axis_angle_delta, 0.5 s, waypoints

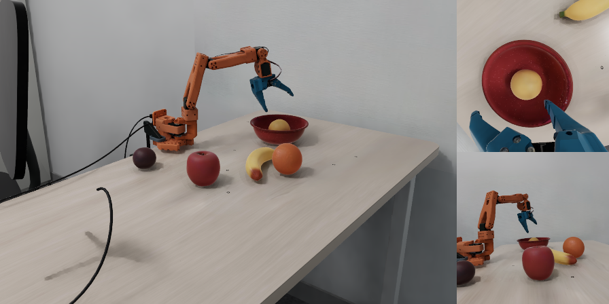R 157 211 103, 11 10 -99, -51 -85 -15, 76. Camera 876 -862 443, -59 73 -35, 78 63 0

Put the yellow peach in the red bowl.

done
